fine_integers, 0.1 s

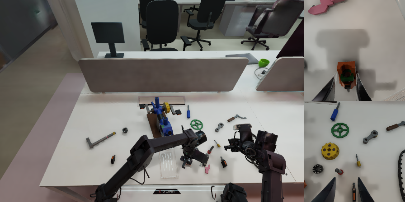R 222 -332 219, 70 7 -71, 10 -100 0, 29. L 194 -142 29, -10 -16 -98, -84 54 0, 26. Camera -120 72 890, 67 0 -74, -1 -100 0
22153,-33244,21940,-28664,-1386,-11796,2923,19429,-14203,2915,14293,-26104,1382,2632

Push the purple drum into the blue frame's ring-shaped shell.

22175,-33242,21944,-28666,-1381,-11796,2990,19463,-14080,3766,14293,-26104,1382,3273
